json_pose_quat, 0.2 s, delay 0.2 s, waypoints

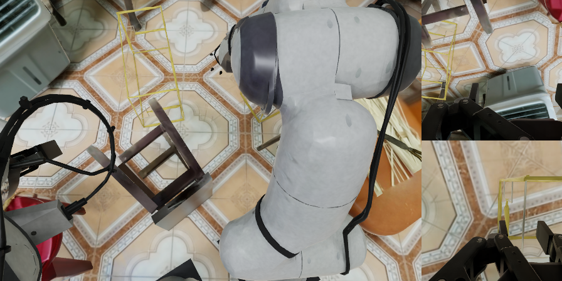R 497 -463 232, 14 -8 -99, -5 -100 8, 39. L 353 190 607, 51 0 -86, 4 100 2, 88. Camera 66 -17 1058, 32 -19 -93, -52 -86 0
{"right": {"position": [0.497, -0.463, 0.232], "rotation": [0.039, 0.997, -0.024, 0.069], "gripper": 0.039}, "left": {"position": [0.353, 0.190, 0.607], "rotation": [0.262, 0.024, 0.965, 0.006], "gripper": 0.088}}

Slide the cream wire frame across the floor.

{"right": {"position": [0.507, -0.468, 0.217], "rotation": [0.044, 0.996, -0.024, 0.067], "gripper": 0.040}}
